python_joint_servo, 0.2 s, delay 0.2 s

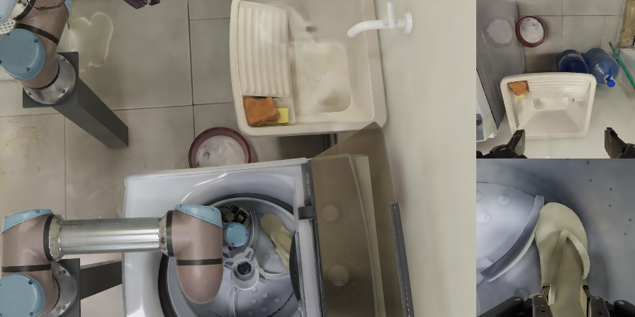R joints 89 0 92 -172 -86 -19, 469 -157 201, -16 7 -98, -30 95 12, 38. L joints 72 -127 112 -103 -80 -15, 377 362 1133, 51 1 -86, 0 100 1, 88. Camera 523 -193 2177, 1 15 -99, 100 -6 0
right.servo_j([1.551, 0.001, 1.605, -3.006, -1.507, -0.331])
right.gripper.move(0.038)
left.servo_j([1.250, -2.213, 1.949, -1.806, -1.402, -0.266])
left.gripper.move(0.088)

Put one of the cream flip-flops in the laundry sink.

right.servo_j([1.543, -0.017, 1.616, -2.826, -1.561, -0.516])
